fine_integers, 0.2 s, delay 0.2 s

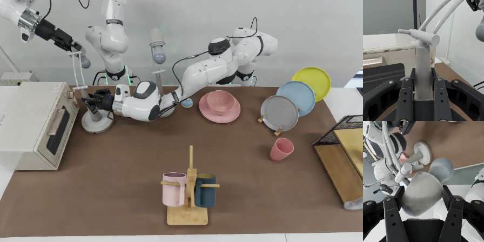R 229 -474 310, 10 77 -63, -50 -51 -70, 67. L 403 -439 184, -37 -92 -14, -93 37 1, 28. Camera 1044 -46 887, -59 4 -81, 3 100 3
22924,-47400,30979,-21647,6389,1690,6676,40264,-43873,18397,10120,-14828,8678,2849

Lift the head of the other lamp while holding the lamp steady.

28455,-46453,40519,-22600,9293,7326,2676,39775,-43966,18203,10055,-14881,8689,0
